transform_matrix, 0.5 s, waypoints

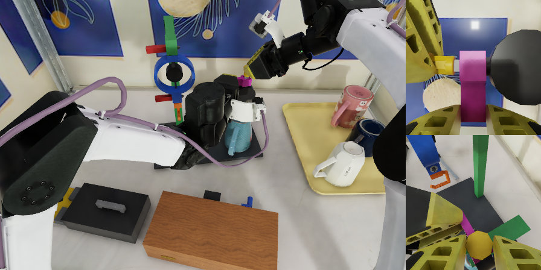R 471 -90 278, 28 77 -58, 94 -34 1, 21. L 459 -47 240, 96 -29 1, 0 -1 -100, 19. Camera -81 -9 606, 70 4 -71, 5 -100 -1
right matrix: 0.190 0.940 0.283 0.471 0.543 -0.341 0.767 -0.090 0.818 0.008 -0.576 0.278; gripper: 0.021
left matrix: -0.286 0.005 0.958 0.459 -0.958 -0.008 -0.286 -0.047 0.006 -1.000 0.007 0.240; gripper: 0.019

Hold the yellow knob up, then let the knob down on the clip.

right matrix: 0.196 0.941 0.277 0.473 0.543 -0.339 0.768 -0.089 0.816 0.000 -0.577 0.261; gripper: 0.008
left matrix: -0.289 -0.003 0.957 0.459 -0.957 0.006 -0.289 -0.046 -0.005 -1.000 -0.005 0.243; gripper: 0.006
